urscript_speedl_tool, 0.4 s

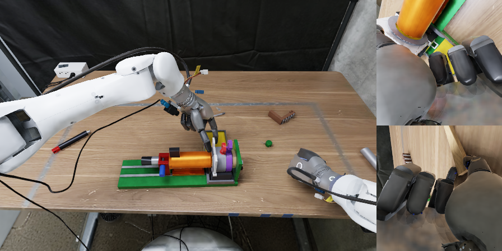R 379 627 351, 66 64 39, 50 1 -87, 18, tips -54 -151 226, -52 -178 225, -27 -140 130, -8 -146 121, 9 -152 116. L 47 528 390, 2 74 -68, 23 66 72, 94, tips -74 119 217, -78 232 214, -28 152 127, -8 158 118, 9 162 111. Camera 642, -1 74 67, 100 2 0

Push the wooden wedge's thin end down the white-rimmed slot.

speedl(in_tool([0.021, 0.001, -0.017, 0.00, 0.01, 0.00]), a=5) # right
rq_move(225) # right
set_thumb([0.000, 0.000, 0.000]) # right
set_index([0.000, 0.000, 0.000]) # right
set_middle([0.000, 0.000, 0.000]) # right
set_ring([0.000, 0.000, 0.000]) # right
set_little([0.000, 0.000, 0.000]) # right
speedl(in_tool([0.000, 0.000, 0.000, 0.00, 0.00, 0.00]), a=5) # left
rq_move(0) # left
set_thumb([0.000, 0.000, 0.000]) # left
set_index([0.000, 0.000, 0.000]) # left
set_middle([0.000, 0.000, 0.000]) # left
set_ring([0.000, 0.000, 0.000]) # left
set_little([0.000, 0.000, 0.000]) # left
